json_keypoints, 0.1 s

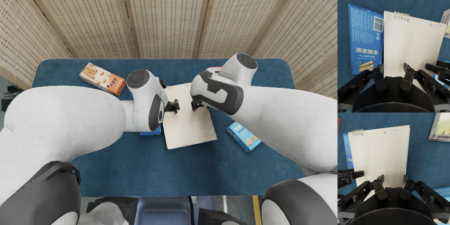R 512 -77 100, -9 23 -97, 35 -90 -25, 62. L 460 70 95, 6 -25 -97, 37 -89 26, 62. Camera 178 33 873, 35 4 -94, 14 -99 1
{"right": {"points": [523.2, -103.9, 216.8, 497.5, -39.8, 110.5, 526.4, -113.5, 90.5]}, "left": {"points": [452.4, 100.2, 211.2, 475.5, 33.5, 105.9, 444.9, 106.3, 84.8]}}

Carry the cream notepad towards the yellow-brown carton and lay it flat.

{"right": {"points": [496.4, -73.4, 217.9, 470.5, -2.6, 115.9, 497.3, -76.1, 91.1]}, "left": {"points": [424.3, 130.5, 220.0, 450.0, 60.0, 117.8, 422.8, 133.5, 93.2]}}
